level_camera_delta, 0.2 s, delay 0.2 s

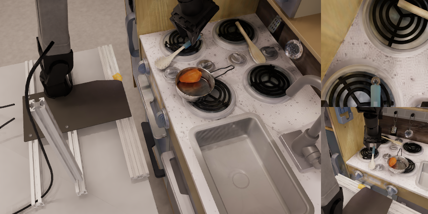R 75 561 643, 30 92 27, 66 0 -75, 35. Camera 675, 0 81 59, 100 0 0

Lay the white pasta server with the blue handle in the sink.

R505513505500500500499
